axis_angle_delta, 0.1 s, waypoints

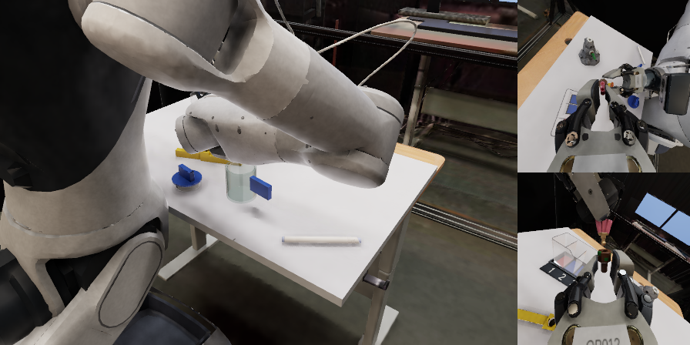R 434 76 170, 85 52 1, 48 -78 40, 21. L 442 115 227, 19 -84 -50, -88 -37 29, 7. Camera -253 -539 490, 67 52 -53, 61 -79 0

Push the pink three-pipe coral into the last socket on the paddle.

right position: 0.1 -0.2 0.2; rotation: 0.81 0.47 -0.35 0.1; gripper: 0.0
left position: 0.1 0.0 0.1; rotation: -0.43 0.90 0.11 0.2; gripper: 0.0
